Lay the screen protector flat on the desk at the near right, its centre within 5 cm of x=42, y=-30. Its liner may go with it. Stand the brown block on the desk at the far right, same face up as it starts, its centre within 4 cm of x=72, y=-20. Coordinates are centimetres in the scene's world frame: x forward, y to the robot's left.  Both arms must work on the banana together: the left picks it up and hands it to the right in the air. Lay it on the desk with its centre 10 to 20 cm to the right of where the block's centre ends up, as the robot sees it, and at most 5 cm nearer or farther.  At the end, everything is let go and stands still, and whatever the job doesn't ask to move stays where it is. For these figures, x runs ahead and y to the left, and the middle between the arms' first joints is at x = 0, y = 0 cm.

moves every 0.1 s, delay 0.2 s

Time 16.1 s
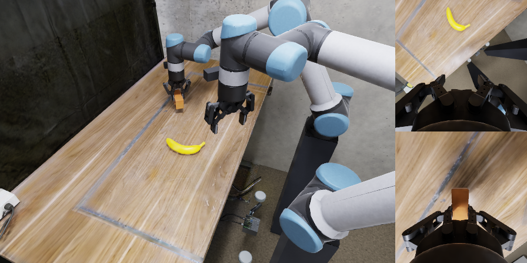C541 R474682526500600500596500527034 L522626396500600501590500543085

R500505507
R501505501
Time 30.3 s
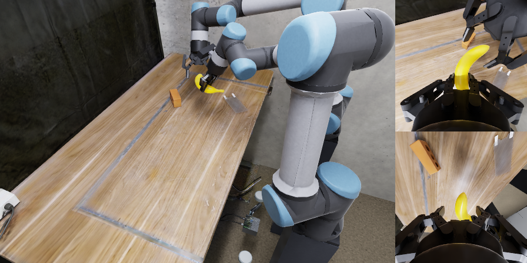C541 R500649511497591458600500492085 L508650493468591527564500577032

R499499501500500500460
R499499501500500500466
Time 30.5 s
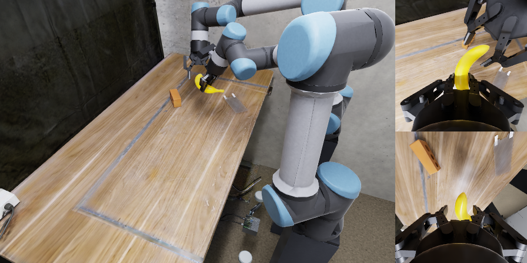C541 R500649511497591458600500492060 L508650493467591527564500577032

R500499500500500500474
R500499500500500501485
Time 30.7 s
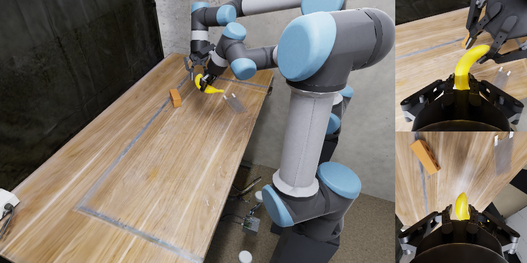C541 R500649511497590458600499492039 L508650493467591527564501577032

R499499500500500501486
R499499501500501501486
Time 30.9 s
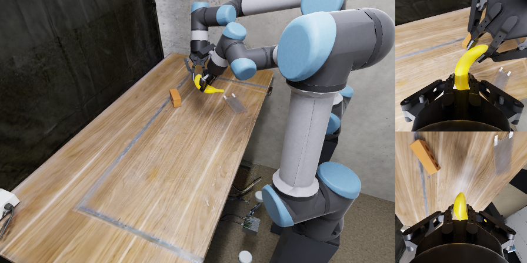C541 R500649511497590457600499493033 L508650493467591527564501577032

R499499501501501500486
hold
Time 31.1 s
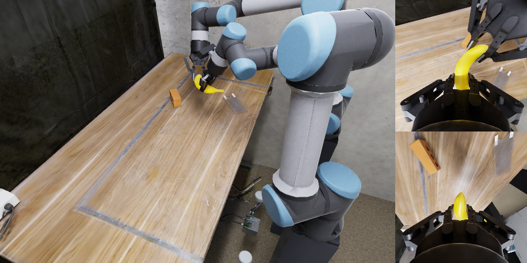C541 R501649511497590457600500493032 L508650493467591527564501577032

L500500501500500499540
L500499501500500499540
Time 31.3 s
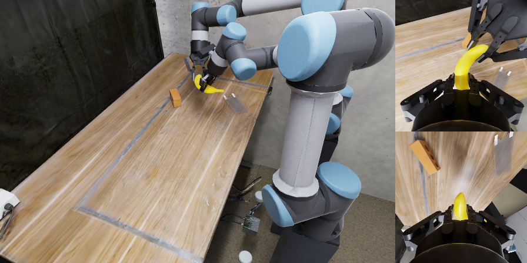C541 R501649511497591458600499492032 L508650493467591527564501577032

L500499501500500500540
L500500500500500500540
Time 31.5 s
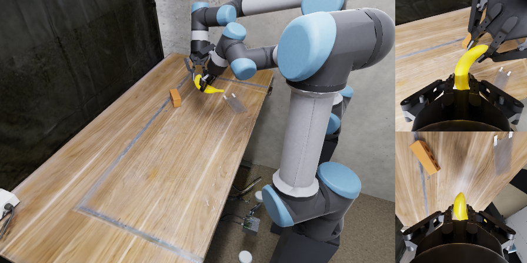C541 R500649511497591458600499492032 L508649493467591527564500577038

L502495498500500500528
L504490496500500500516
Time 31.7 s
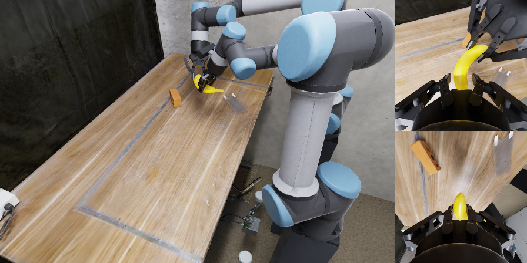C541 R500649511497591458600500492032 L508649493468591527564500577063

L505485495
L505485495
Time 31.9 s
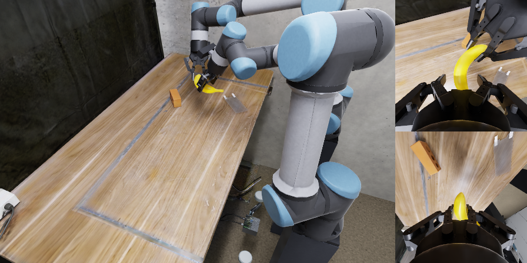C541 R500649511497591458600500492032 L508648493468591527564500577083

L505485495
L504485496
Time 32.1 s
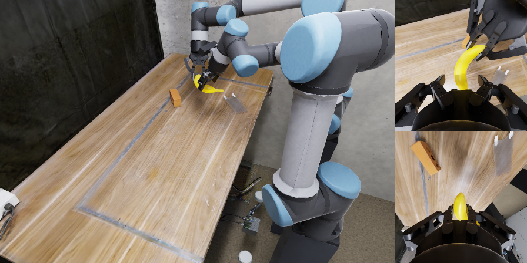C541 R500649511497591458600500492032 L509646492468591527564500577085

L504484496
L504484496
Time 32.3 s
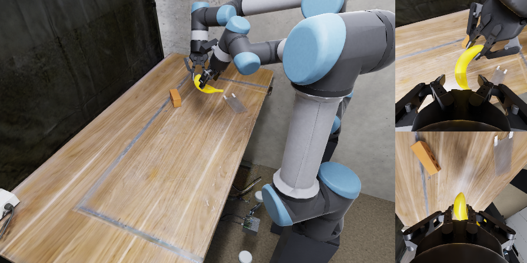C541 R500649511497591458600500492032 L510643491468591527564500577085

L503489497
L501495499
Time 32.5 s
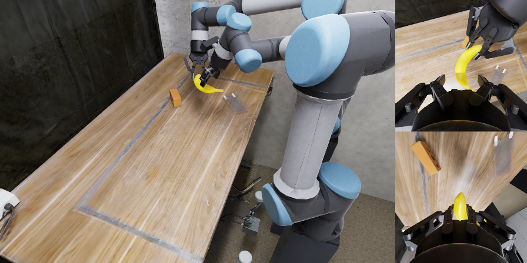C541 R500649511497591458600500492032 L511641490468591527564500577085

hold
hold
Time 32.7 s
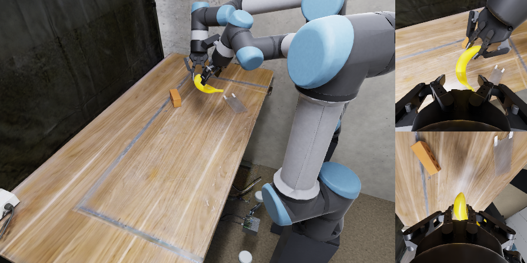C541 R500649511497591458600500492032 L512639489468591527564500577085

hold
R496503507
R484510529500502500490
R469522560500504500490
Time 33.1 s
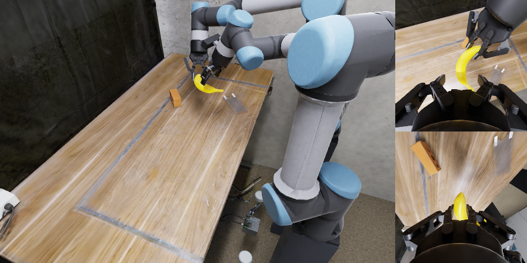C541 R500649511497591458600500492032 L512639489467591527564500577085

R459537589499506500490
R457551608499507500490
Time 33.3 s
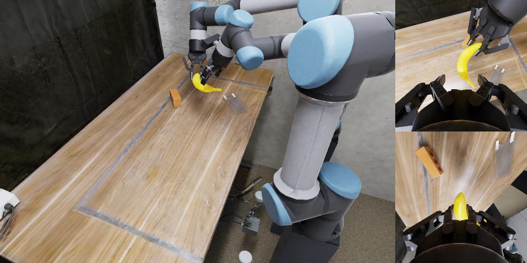C541 R497651517496591458600500490032 L512639489467591527564500577085

R463564617499508500490
R473570615500508499490
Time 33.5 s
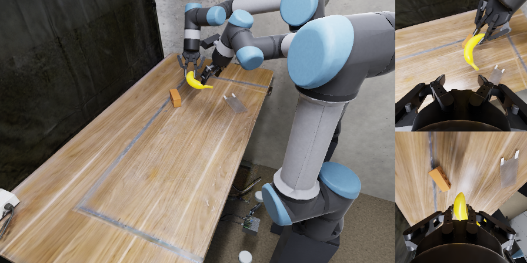C541 R489657534494591459599500486032 L512638489467591527564500577085

R484571604500507499490
R494561581499505499490
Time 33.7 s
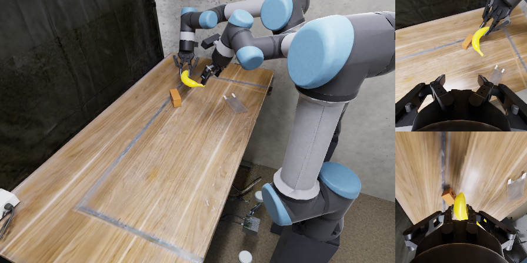C541 R482668556491591459598501481032 L512638489467591527564500577085

R499543552499503500490
R501523522
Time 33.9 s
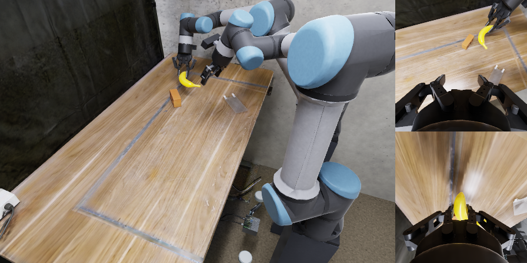C541 R479680574490591460597500477032 L512638489467591527564500577085

R501510505
R501505500
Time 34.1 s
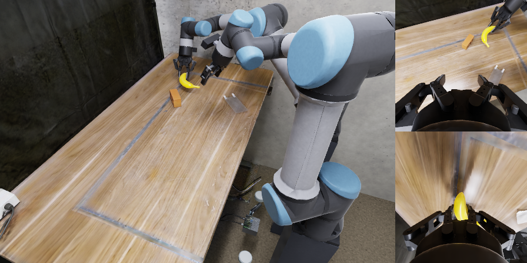C541 R479686583489591459597500475032 L512638489467591527564500577085

R501505499
R501505499
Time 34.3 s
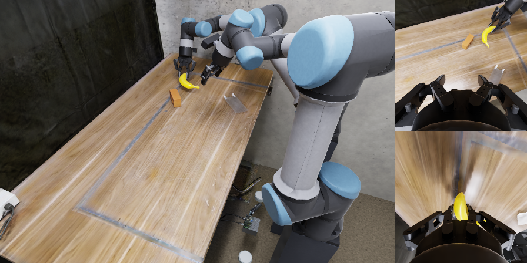C541 R479687584489591460597500475032 L512638489467591527564500577085

R501504499
R500503500
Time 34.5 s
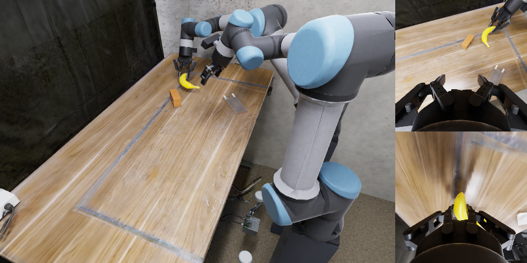C541 R479687584489591459597500475032 L512638489467591527564500577085

hold
hold
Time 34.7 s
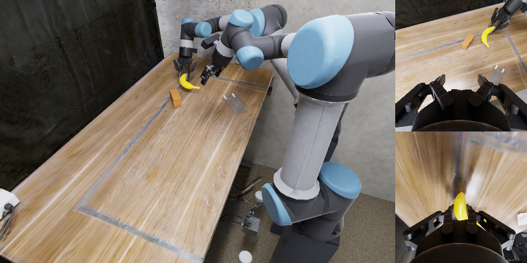C541 R479688584489591459597500475032 L512638489467591527564500577085

hold
R500505500
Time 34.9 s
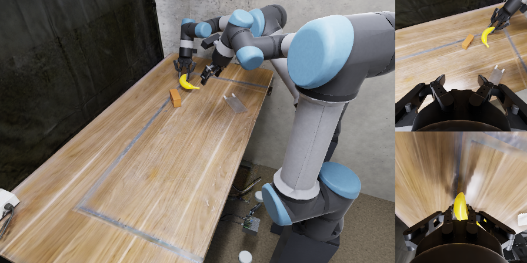C541 R479688584489591459597500475032 L512638489467591527564500577085

R500511500
R500514500
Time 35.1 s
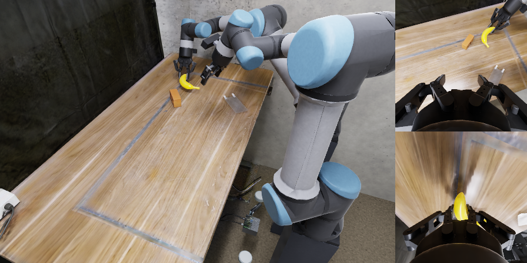C541 R479688584489591459597500475032 L512638489467591527564500577085

R500513500
R500510500
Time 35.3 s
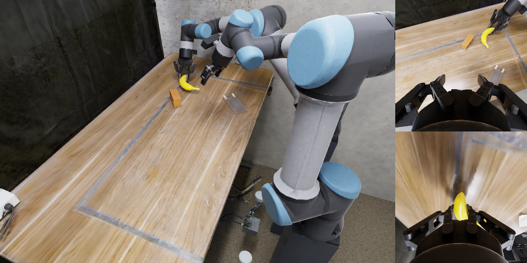C541 R479690584489591459597500475032 L512638489467591527564500577085

R501509500
R501506499500500500540
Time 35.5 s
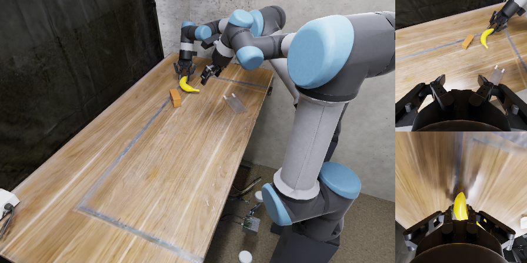C541 R479692584489591459597500475032 L512638489467591527564500577085

R501504499500500500540
R500502499500500500540
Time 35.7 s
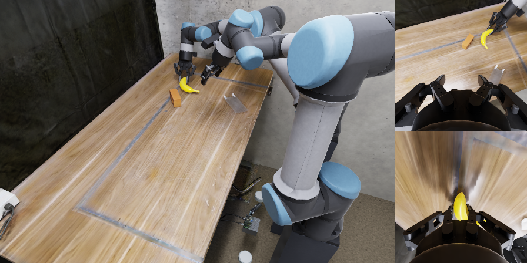C541 R479694584489591459597500475032 L512638489467591527564500577085

R500500500500500500540
R500500500500500500529
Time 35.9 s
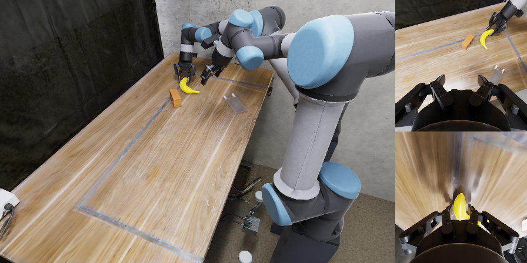C541 R480694584489591459597500475050 L512638489467591527564500577085

R500500500500500500516
R500495502
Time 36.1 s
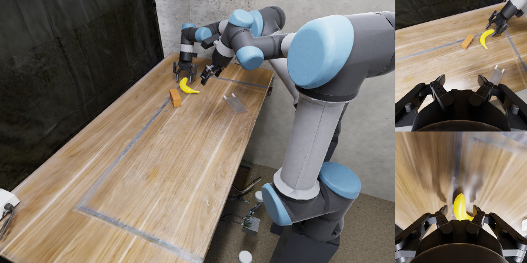C541 R480694584489591459597500475075 L512638489467591527564500577085

R501490505
R501485507
